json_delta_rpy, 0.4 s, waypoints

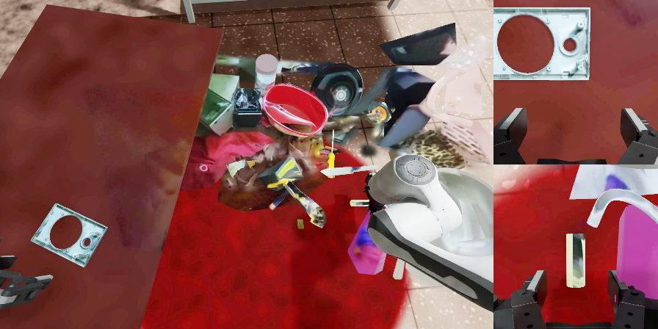R 496 -244 101, -3 -20 -98, -100 9 1, 50. L 377 565 418, -1 0 -100, -46 -89 1, 74. Camera 393 170 873, 32 -3 -95, -8 -100 0

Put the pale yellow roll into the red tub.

{"right": {"position": {"x": 0.7, "y": -10.5, "z": -75.2}, "rotation": {"roll": -0.4, "pitch": -0.3, "yaw": 0.6}}, "left": {"position": {"x": -0.1, "y": 0.0, "z": 0.2}}}
